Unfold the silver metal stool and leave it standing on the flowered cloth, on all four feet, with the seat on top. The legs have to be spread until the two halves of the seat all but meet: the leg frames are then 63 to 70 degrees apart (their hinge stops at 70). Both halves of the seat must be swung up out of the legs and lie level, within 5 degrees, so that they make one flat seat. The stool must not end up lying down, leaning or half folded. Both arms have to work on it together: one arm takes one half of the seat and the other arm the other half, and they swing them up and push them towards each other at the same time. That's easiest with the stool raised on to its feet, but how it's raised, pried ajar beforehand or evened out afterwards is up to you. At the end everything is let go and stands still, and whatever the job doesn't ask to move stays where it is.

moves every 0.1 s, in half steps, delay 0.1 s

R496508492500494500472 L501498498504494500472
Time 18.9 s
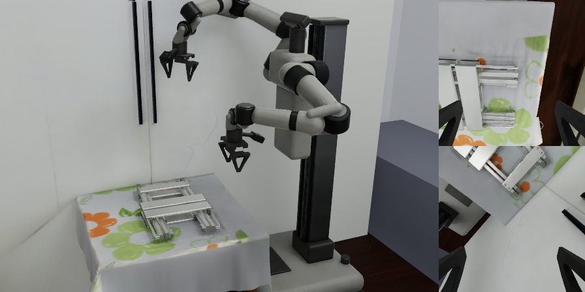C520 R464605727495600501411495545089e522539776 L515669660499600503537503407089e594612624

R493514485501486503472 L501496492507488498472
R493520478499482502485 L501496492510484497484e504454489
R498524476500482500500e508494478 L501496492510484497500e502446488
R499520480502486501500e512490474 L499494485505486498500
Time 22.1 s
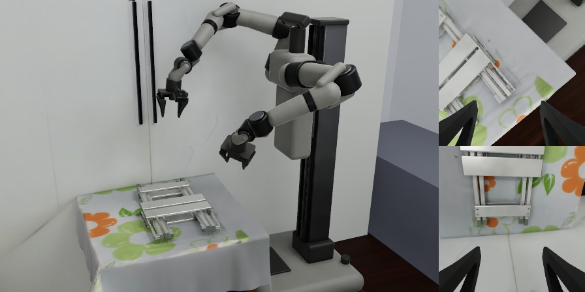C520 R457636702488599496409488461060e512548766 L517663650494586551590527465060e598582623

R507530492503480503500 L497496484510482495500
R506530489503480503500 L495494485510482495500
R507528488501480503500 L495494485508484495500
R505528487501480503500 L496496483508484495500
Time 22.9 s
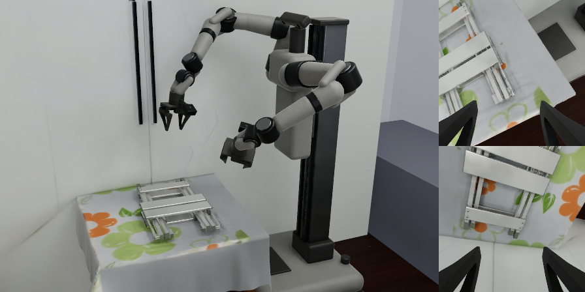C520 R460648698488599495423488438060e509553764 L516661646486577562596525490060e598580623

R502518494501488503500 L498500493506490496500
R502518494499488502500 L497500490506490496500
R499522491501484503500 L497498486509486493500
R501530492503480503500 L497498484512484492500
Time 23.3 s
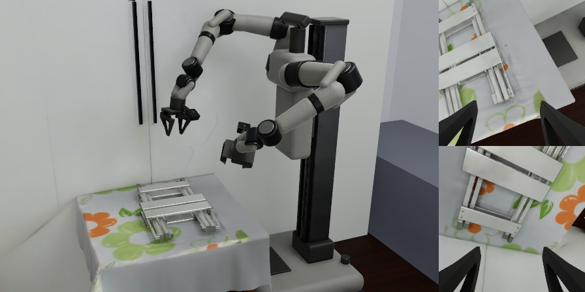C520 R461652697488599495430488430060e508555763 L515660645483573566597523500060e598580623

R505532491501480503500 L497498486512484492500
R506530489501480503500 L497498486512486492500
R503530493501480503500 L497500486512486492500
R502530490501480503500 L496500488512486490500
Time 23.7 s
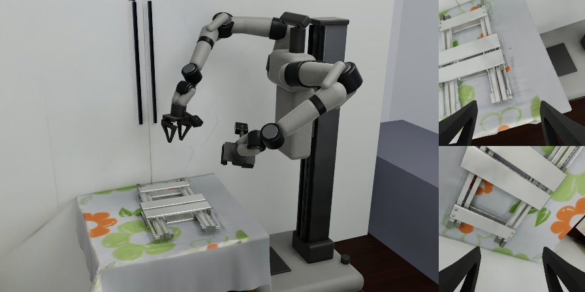C520 R461658695487599494440488421060e506558761 L515659642480569570598518511060e598581623

R503528493501482503500 L495500490512486490500
R503528493503480503500 L494500487512486490500
R503530493504480501500 L496502488512488490500
R503530493502480501500 L496502488514488490500
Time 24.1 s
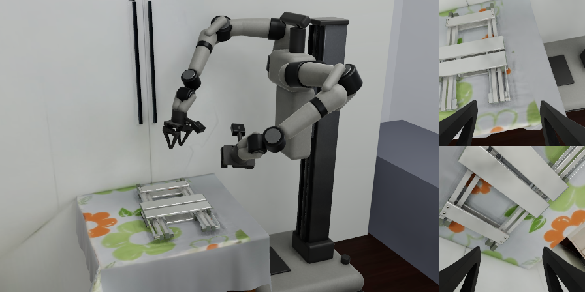C520 R462663694487599495451489414060e505561759 L513659640477564573597510522060e598582623

R505530493501480503500 L495500490514488490500
R503530497501480503500 L492502488515488488500
R504530495501480503500 L492502488515488488500
R501530496501480503500 L490500488515488488500
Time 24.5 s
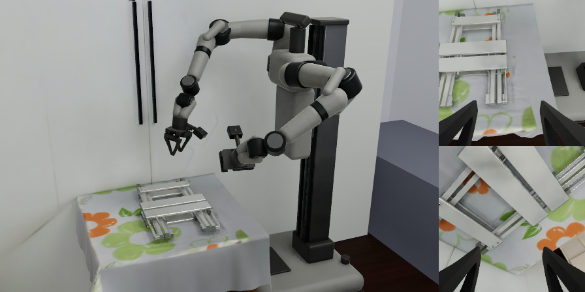C520 R462669693486599494463489408060e503564757 L512659637475559577595502530060e598585623

R502528494502480501500 L491498490514490490500
R504528495504480501500 L489498489514490490500
R503528497503480503500 L485498488514488490500
R506532496501478503500 L484498486514488490500
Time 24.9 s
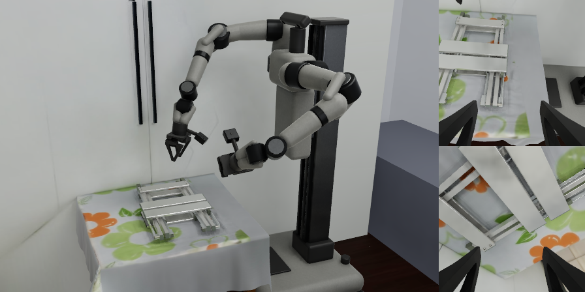C520 R462675693486599494476491403060e502568755 L511660635472553580592491538060e598589622

R503528497501482503500 L486496491514490492500
R503528497502482501500 L486496491515490493500
R504528495502478501500 L485496488516488491500
R503530497503478503500 L482496485517488489500
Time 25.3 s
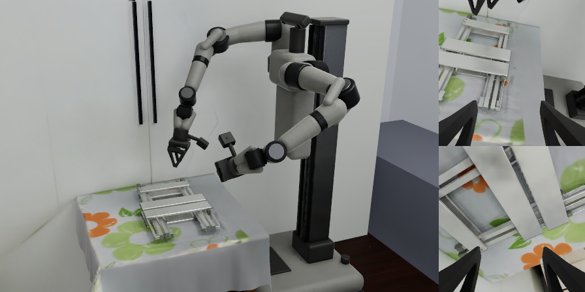C520 R462680692486599494489492401060e501571753 L509660633469547583588482544060e597593622

R505528498502482501500 L483494489514490492500
R504526495502482501500 L482492491513490494500e489510500
R501528496503480503500 L483492489516490491500
R505532498504478501500 L481492487516488491500
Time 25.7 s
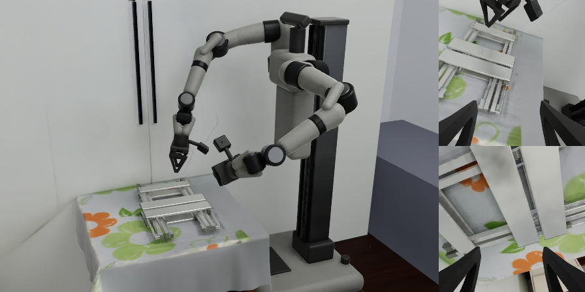C520 R462686692485599494502495400060e501575751 L505660630465542584583472549060e596596622

R508528496502480501500 L484494492515490493500
R503528497502480501500 L482494491515490493500
R503528497502480501500 L483494489516490491500
R505530498502480501500 L480492490515490493500
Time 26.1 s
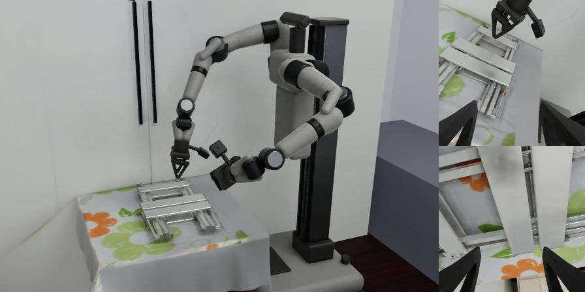C520 R462692692484599494516497401060e500579748 L503661628460536585576462552060e594599622

R508528496502480501500 L482490491515490495500
R503528497502484501500 L482490491517490494500
R503528497502486501500 L482492491518490492500
R503528497502486501500 L480492490515488493500
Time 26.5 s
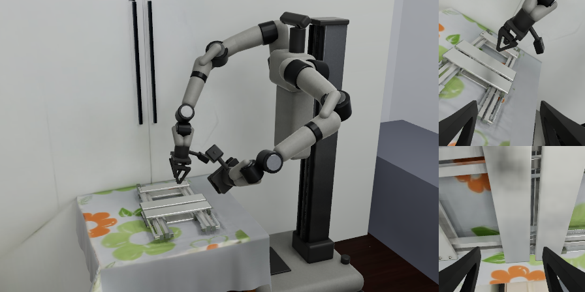C520 R462697692484599494527499404060e500584746 L500661626456530584570452554060e593602623

R506528496502486501500e496526499 L481490493515490495500
R506516496502492501500e497518503 L488490493510494497500
R504516500 L489492494510494497500
R499516504 L487492495510492495500
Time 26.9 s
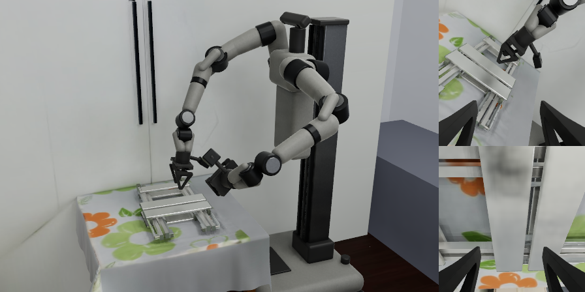C520 R463702691484599493534499406060e500589745 L498661624452526584564446554060e591604623

R497518503 L486492493510492495500
R501516498 L486492493510492495500
R502514494 L488494493510492495500
R502512494 L487494495510494497500
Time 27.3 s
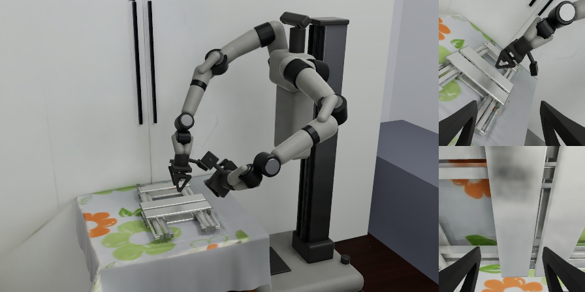C520 R462705693484599495533501406060e500591744 L496660623449522583560440553060e590605623

R501510496 L489494496507494498500
R501508496 L489492496507496498500
R500508496 L491494495507496498500
R500508496 L491494497507494498500
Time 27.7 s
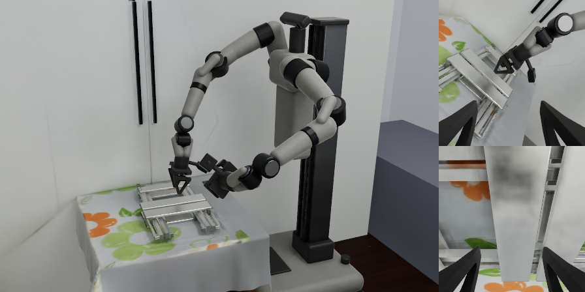C520 R462707693484599496533501406060e500593744 L495661622446520582557436552060e590606623

R502508494 L493494497508494496500
R502508494 L493496497508496496500
R501508492 L491496497508496496500
R500508494 L490494498507494498500
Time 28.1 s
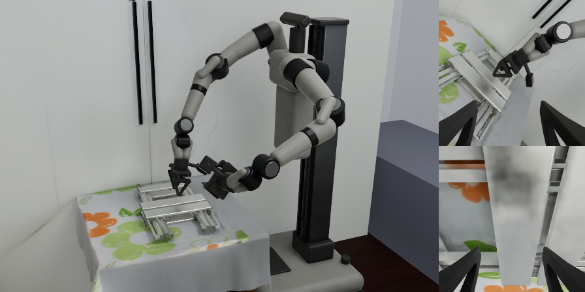C520 R461709693484599496533501406060e501595743 L494661622444518581553433552060e589607623

R503508493 L491492497507494498500
R502508494 L493496495508496496500
R500508494 L493496497508496496500
R502506494 L492494499506496500500
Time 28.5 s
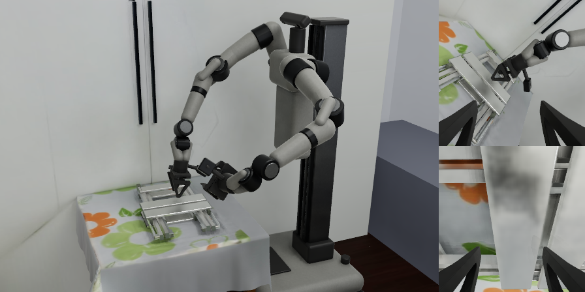C520 R461711693484599496533501406060e501597742 L493661621442516580550430551060e588608624

R505502493 L494492500
R503500493 L496496500
R503498493 L496496500
R502498494 L496494499
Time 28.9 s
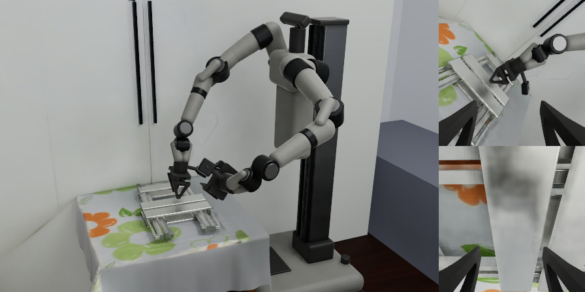C520 R461712692484599496533501406060e501598742 L493660621441515579550429550060e588608624

R501498496 L498496499
hold
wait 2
R501504498
R500510496
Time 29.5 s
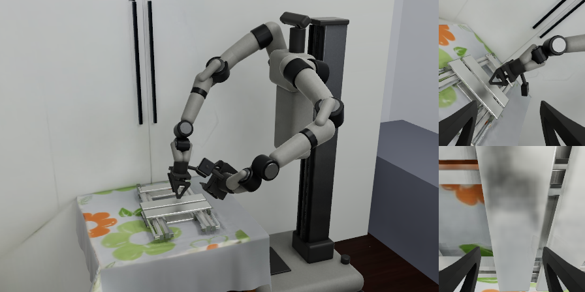C520 R461712692484599495534501406060e501598741 L493660621441514579550429550060e588608624

R502514494
R504516495
R501516496
R498516499
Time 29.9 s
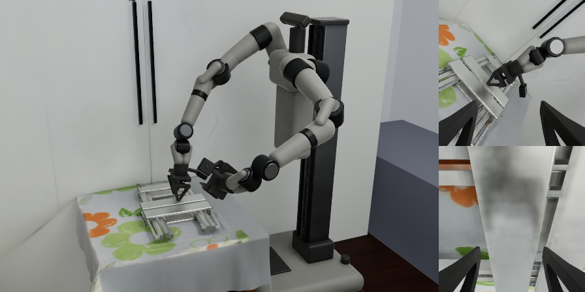C520 R461714691484599495534501406060e502600740 L493660621441514579550429550060e588608624

R500516500
R503516499
R501516498
R501512498
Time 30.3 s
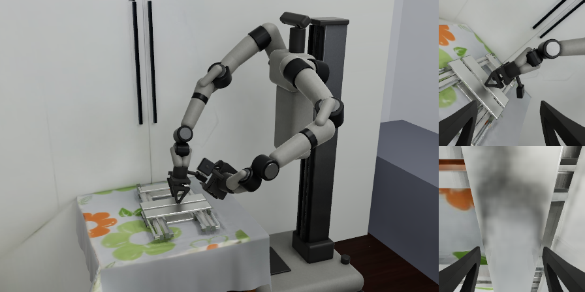C520 R460717691484599495534501406060e503603739 L493660621441514579550429550060e588608624

R500512500
R501514498
R501516498
R503514499
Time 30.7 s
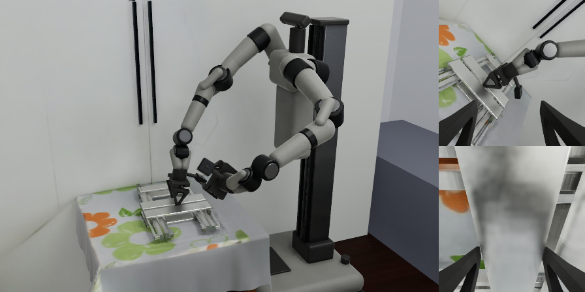C520 R460719691483599495534501406060e504606737 L493660621441514579550429550060e588608624

R503508499
hold
hold
hold
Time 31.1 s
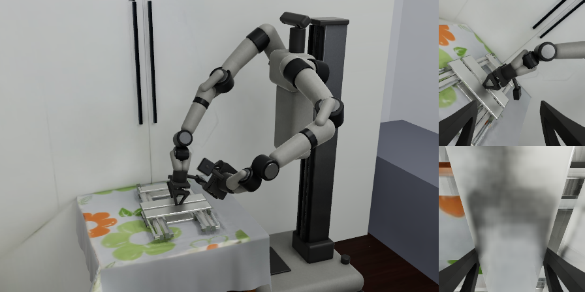C520 R460721691484599495534501406060e505607736 L493660621441514579550429550060e588608624

R500500500498500499460
R500500500498500499460
R500500500500500500460
R500500500500500500460
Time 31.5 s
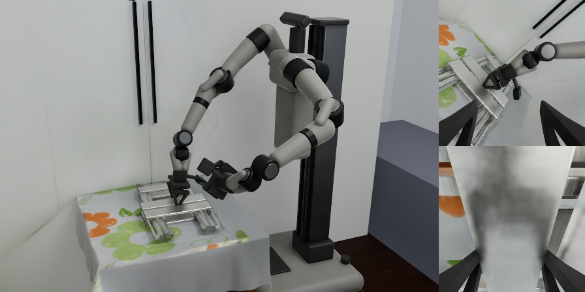C520 R460721691484599495534501406055e505607736 L493660621441514579550429550060e588608624

R500500500500500500460
R500488500 L498504499506498496500
R498476499 L498508499511494493500
R497474497498500499490 L496506500510494495500
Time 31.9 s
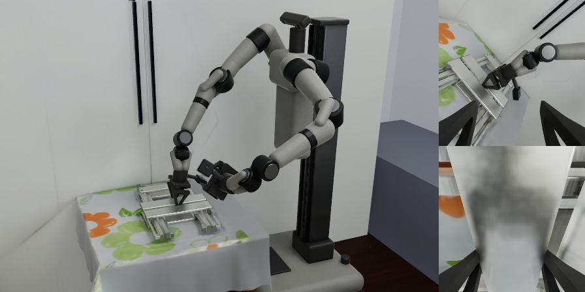C520 R461720690485599494534499406055e505607737 L492660621440513579548427549060e588608624

R485468501 L497508501510496495500
R485464501 L498510499511494493500
R484460498499500502490 L498508499513494494500
R481464499 L498508499511494493500
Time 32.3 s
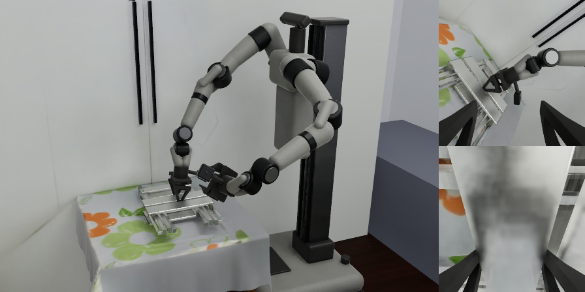C520 R462716691487599493535498406055e503603739 L492661621437509577543422545060e587610624

R482464497 L498510499511494493500
R486462497497502501490 L497508501513494494500
R484460496 L498510499513494494500
R484458498 L497510501513494494500
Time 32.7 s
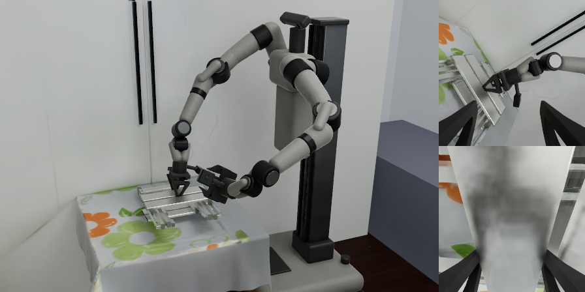C520 R461711690487599492535497406055e502598741 L491662620434506575538416540060e586611625

R484458496497500503490 L497512501513494494500
R483458494 L497510501513494494500
R482460496 L498510499511494493500
R482458496497502501490 L498512499511494493500
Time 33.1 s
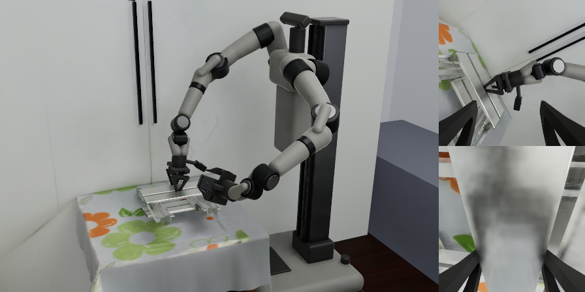C520 R461705689488599490536495407055e501594742 L490663620431502572533412534060e585613625

R482458496496502500490 L497512501514494492500
R486458493 L497512501514494492500
R486466493 L499510502508496495500
R486464491495500502490 L499508502508496496500
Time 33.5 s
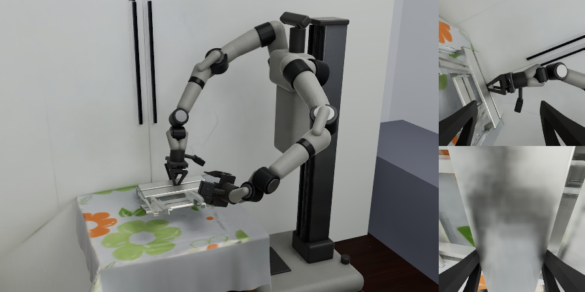C520 R459700689488599489535494407055e500590743 L490665619428499569528408528060e585614626

R487460489494500500490 L499508502510496495500
R485456488494502500490 L497512501511494493500
R488456487493502502490 L497512501511494493500
R485454490493502502490 L497510501511496493500
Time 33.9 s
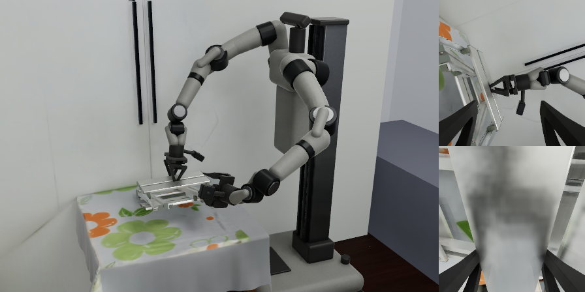C520 R459695689490599487536492407055e500586744 L489665619425497566524406523060e584615626

R485458490494500500490 L499512502511496493500
R486458486494500500490 L497510501510494495500
R486456486491502501490 L497508503510494495500
R483454487491502501490 L499510502511496493500
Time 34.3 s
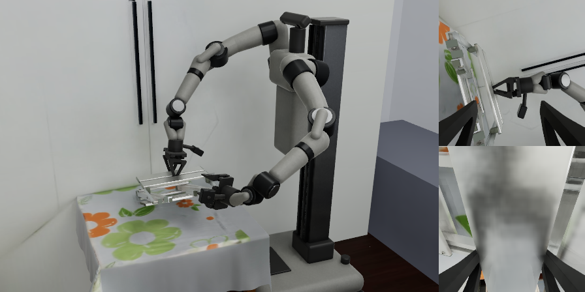C520 R459689688491598485536489407055e500583745 L488666619422495563520403516060e583617627

R481452489491502501490 L501514503511496493500
R488454485492500499490 L497514501508496495500
R486454486491502501490 L497510503510496495500
R488460487491502501490 L497510501508496495500
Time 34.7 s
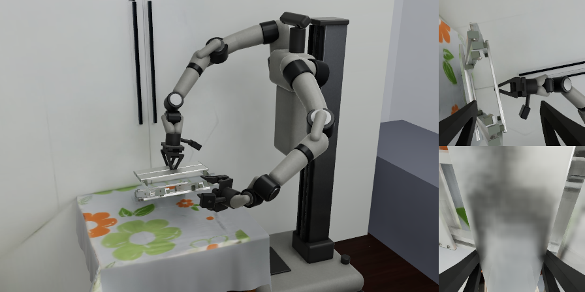C520 R457683687492598482536486408055e500580747 L488668619420493560516402510060e583618627

R488460487492502499490 L497508501508496496500
R487456484490500498490 L497508501508496495500
R487452482489500500490 L497508501508496495500
R482452485489502500490 L499510504508496495500
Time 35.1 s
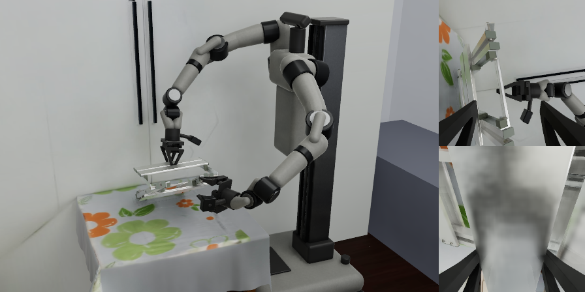C520 R457679686494597478536481409055e500577748 L487668618418492557513401505060e582619628

R482452485491502501490 L497510503508496495500
R485452484490502498490 L499512504508498495500
R485452484489502500490 L499512502508498495500
R484456486489502500490 L497508501506496496500
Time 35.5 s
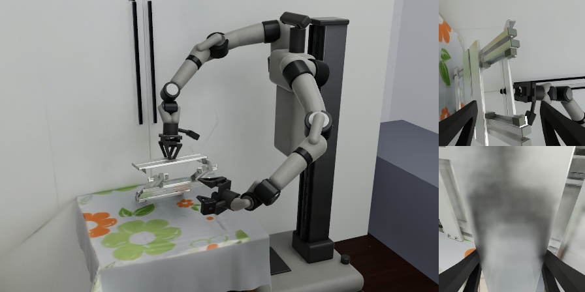C520 R456673685496597474536477410055e501575749 L486670618416492554509400499060e581620628

R486456486489502500490 L496506500505496498500
R487454482488502498490 L497508501505498498500
R486452480487502500490 L494506504505498498500
R484450479487502500490 L495506502505498498500
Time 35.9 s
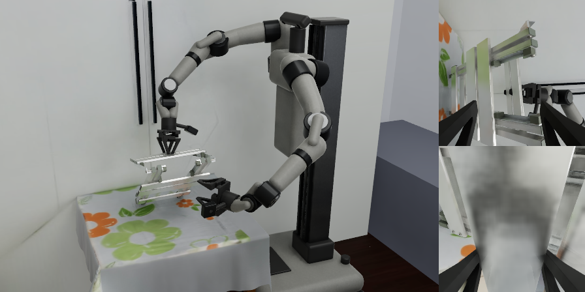C520 R455668684498595470536473411055e501573749 L486671618415491552507400495060e581621629

R484450481487502500490 L497506501505498498500
R485450482485502499490 L496506500506498496500
R484450481485502499490 L494504500505498498500
R485456484487502500490 L496502500
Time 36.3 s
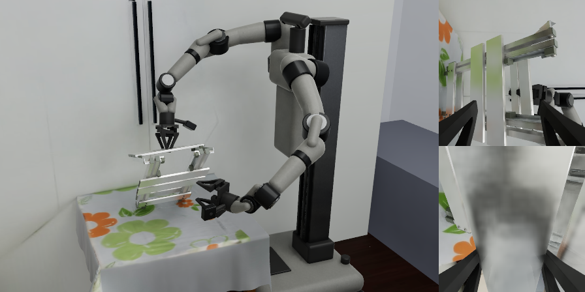C520 R454663682500593464535467413055e501572750 L485672618414491550505401491060e580622629

R485458477484502498490 L495502502503498499500
R487458472479502494490 L493502502
R485458467473502492490 L491502501
R488466474479502494490 L490502503
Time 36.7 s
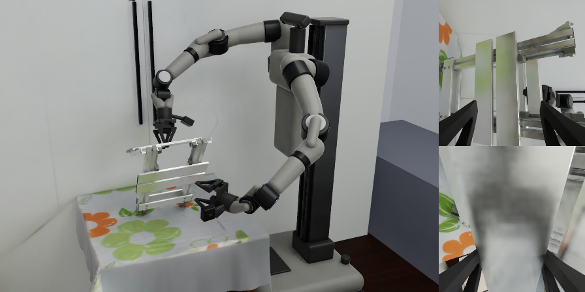C520 R453657678504589455534457416055e501573750 L484672618413490549505401490060e579622630

R492476471477502494490 L490502505
R495480462473500492490 L490502505
R495480456469502491490 L489502507
R499484457471500491490 L486502508
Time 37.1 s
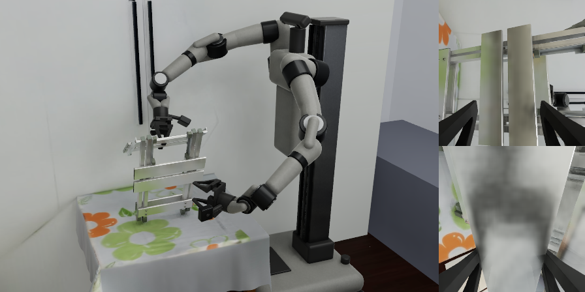C520 R451656675507582443530444423055e499577750 L482672619413490549505401489060e577623630

R505486453472500490490 L486502510
R504488455476500491490 L486502510
R502488460477500494490 L486500508
R504490465479500494490e492526499 L489500507
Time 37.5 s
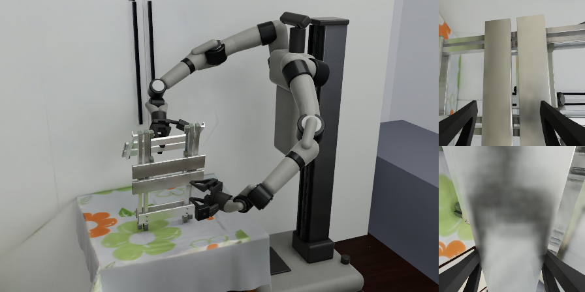C520 R451657669511573433527433431055e498583747 L479673621413491549504401489060e576624631

R506490468481500493490e492526505 L492500505
R503492474483502494490 L492498505
R499494478487502495490 L490498503
R499492478487500495490 L490498505
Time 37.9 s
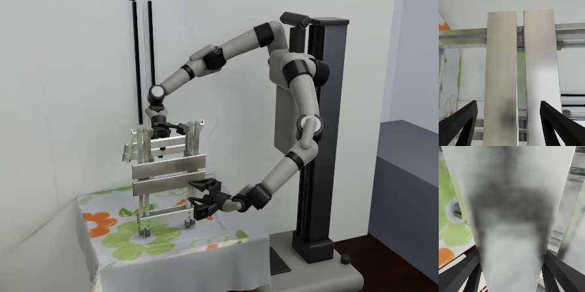C520 R452659666514567427525426437055e497588747 L478673621413491549504401489060e575624631

R505492474487500495490e493522508 L490498505
R507492475489500496490e489524519 L493500502
R504492482491500497490 L495498502
R499492487492502499490 L495498502
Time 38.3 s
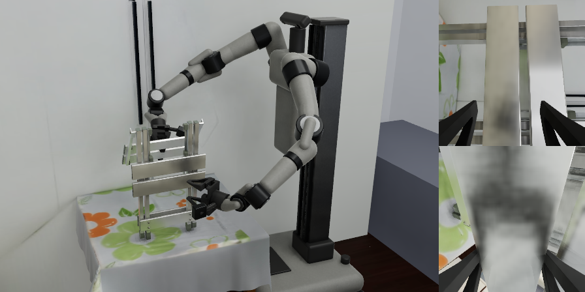C520 R452660663515562423523422441055e496592748 L477672622413491549504401489060e575624631

R499492485492500499490 L495500502
R502494484491500497490e494522511 L495502502
R506492479489500496490e494526517 L495500502
R508494484491500497490 L492500504
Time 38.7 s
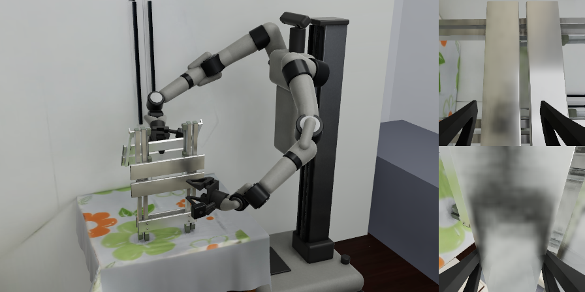C520 R451661662515560421522420444055e496595748 L477672622413491549504401489060e575624631

R506494485493500497490 L492498504
R507494481491500497490 L493500502
R506492479489500496490e498528506 L495500502
R508492479489500496490e497532509 L494500504
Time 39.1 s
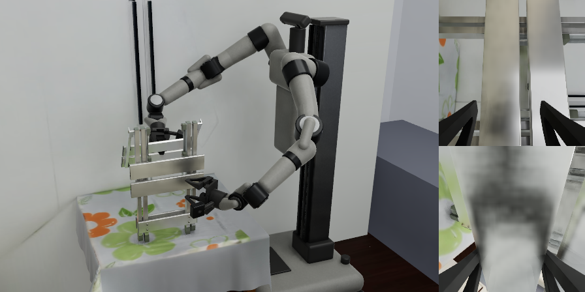C520 R451662661515557419521418446055e495598749 L476672623413491549504401489060e574624631

R509494482491498497490 L495502502
R505492487 L496502500
R505490487e500508500
R503490491e499506504
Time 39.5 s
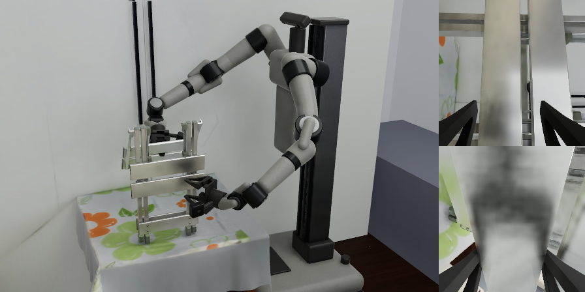C520 R452663659517554418520417449055e495602750 L475672623413491549504401489060e574624631

R503488491
R505490493
R503490493
R500490494
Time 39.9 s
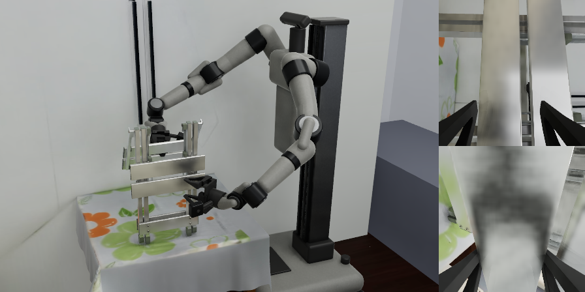C520 R453663659517554417520416449055e495603750 L475671623413490549505401489060e574624631

R500490494
R500492494
R500492494
R500492494 L498504506
R500492496 L495506509
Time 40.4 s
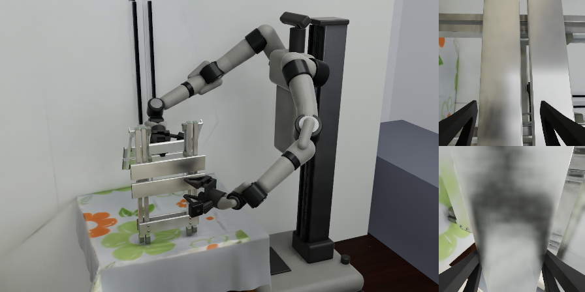C520 R453663659517554417520416449055e495603750 L475671623413491549505401489060e574624632

R499492497 L493508508501500498500
R499494497 L493510508
R499494497 L493508506499502497500
R498496499 L496508505
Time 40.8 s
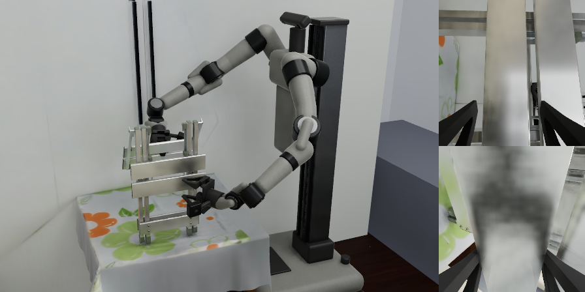C520 R453663658517553417519416450055e495603750 L473673625413492549504401490060e573625632

R498496499 L497502503
L494500504
L493500506
L492500505
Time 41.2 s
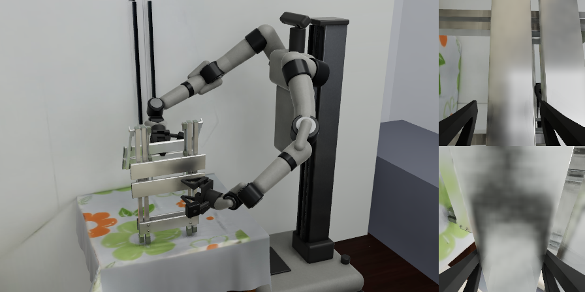C520 R453662658517553417520416450055e495603750 L472673626414492550504401490060e572625633

L492500504
L492498504
L492500504
L492502504
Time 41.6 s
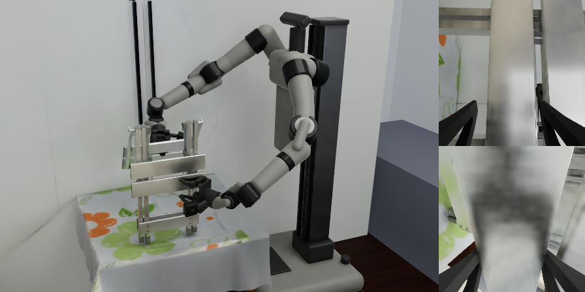C520 R453662658517553417520416450055e495603750 L470673627414492550503401490060e570625633

L492500504
hold
hold
hold
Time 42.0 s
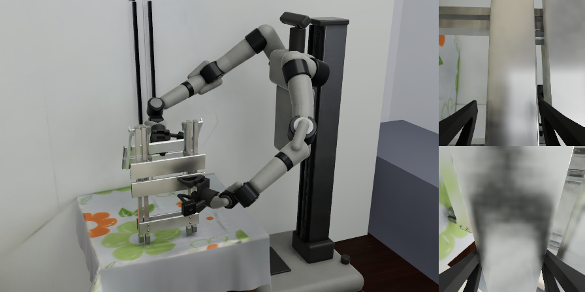C520 R453662658517553417520416450055e495603750 L469673628414492550504401490060e570626634

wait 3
L492494504
L486488508504498501500
L486486510
L487492512
L493498508
